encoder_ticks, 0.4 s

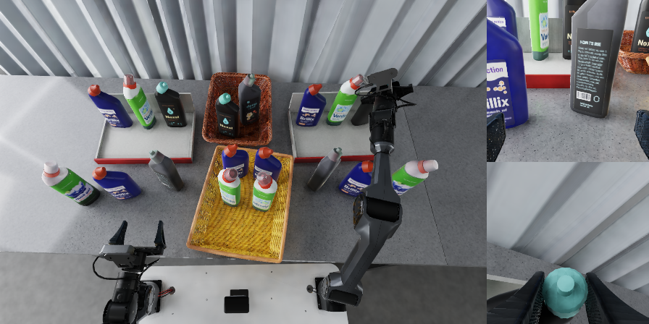R joints -14 124 -117 -31 22 -8, 609 -493 229, 86 -39 -33, -14 -80 58, 30. L joints -4 2 1 -1 11 -2, 185 280 114, 99 -4 -11, -4 -100 2, 100. Camera -4 -8 926, 44 -1 -90, -2 -100 1
1888,3454,712,1699,2300,1956,30,2003,2067,2054,2033,2173,2031,100

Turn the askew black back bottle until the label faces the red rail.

1861,3422,698,1911,2261,1722,0,2003,2067,2054,2033,2173,2031,100
